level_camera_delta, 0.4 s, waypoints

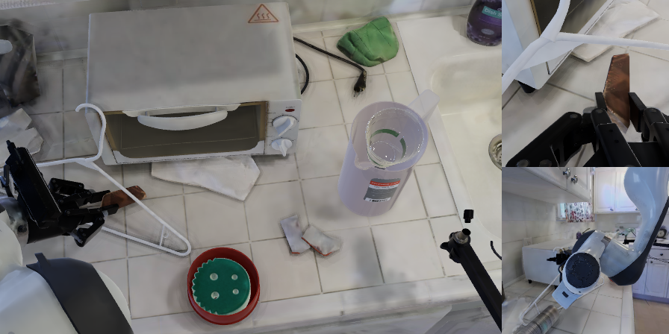R -258 1031 461, 70 55 46, 55 0 -84, 28. Camera 1076, 0 89 46, 100 0 0

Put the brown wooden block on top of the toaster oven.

R458478450499503500478
